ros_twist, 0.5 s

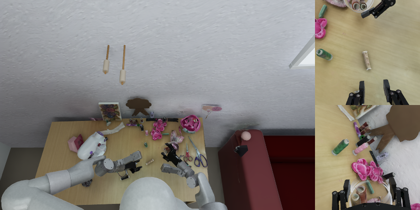R 380 -74 119, 76 57 -30, 57 -37 74, 66. L 300 93 115, 20 -60 -78, -94 -35 2, 32. Camera 43 -19 1314, 48 -1 -88, -5 -100 -1

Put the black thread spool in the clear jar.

right_twist: {linear: {x: 0.000, y: 0.000, z: 0.000}, angular: {x: 0.00, y: 0.00, z: 0.00}}
right_gripper: {position: 0.044}
left_twist: {linear: {x: -0.064, y: 0.127, z: -0.046}, angular: {x: -0.33, y: -0.13, z: -0.11}}
left_gripper: {position: 0.033}
